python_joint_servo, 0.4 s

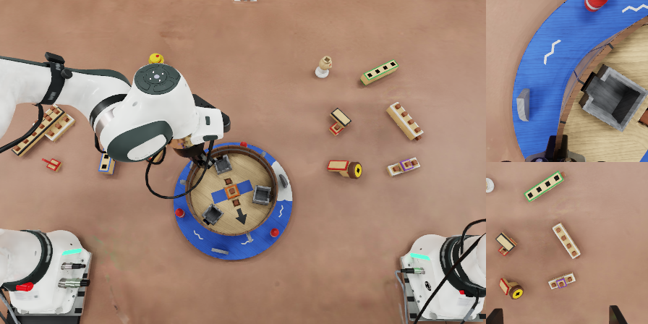R joints -2 -2 0 -88 3 77 0, 495 -527 495, -15 3 -99, -3 -100 -3, 88. L joints -23 3 -34 -143 -4 145 -16, 246 127 121, -7 -5 -100, -61 -79 8, 6. Camera 0 1 849, 32 1 -95, 1 -100 0
right.servo_j([-0.029, -0.029, -0.005, -1.529, 0.047, 1.342, 0.007])
right.gripper.move(0.088)
left.servo_j([-0.406, 0.059, -0.596, -2.494, -0.069, 2.535, -0.282])
left.gripper.move(0.006)

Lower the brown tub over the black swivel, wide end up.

left.servo_j([-0.416, 0.049, -0.598, -2.476, -0.005, 2.502, -0.308])
left.gripper.move(0.000)
